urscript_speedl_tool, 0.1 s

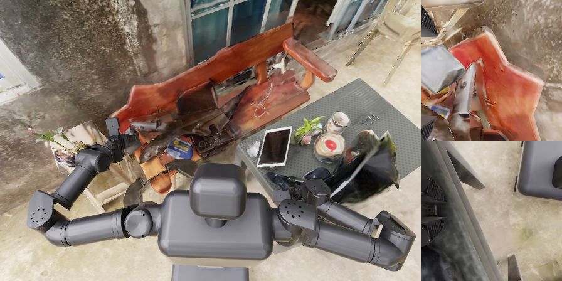R 404 1208 320, 0 100 1, -12 -1 99, 20. L -413 1067 634, -10 65 75, 99 1 12, 94. Camera 1223, 1 87 49, 100 -1 0

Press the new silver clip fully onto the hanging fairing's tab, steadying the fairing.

speedl(in_tool([-0.043, 0.005, -0.008, 0.00, 0.00, 0.00]), a=5) # right
rq_move(179) # right
speedl(in_tool([0.000, 0.000, 0.000, 0.00, 0.00, 0.00]), a=5) # left
rq_move(0) # left
